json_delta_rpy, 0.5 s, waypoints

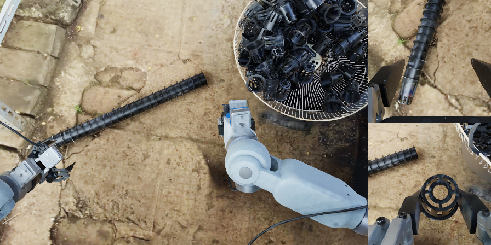R 441 -191 257, 57 -14 -81, -16 -98 6, 41. L 464 283 194, 43 -42 -80, -86 -46 -22, 78. Camera 153 17 1390, 25 -6 -97, -24 -97 0

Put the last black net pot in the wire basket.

{"right": {"position": {"x": -9.9, "y": -146.9, "z": 41.1}, "rotation": {"roll": 0.3, "pitch": -0.7, "yaw": -2.7}, "grip": 0.00}, "left": {"position": {"x": 0.0, "y": 0.2, "z": -0.1}, "grip": 0.78}}
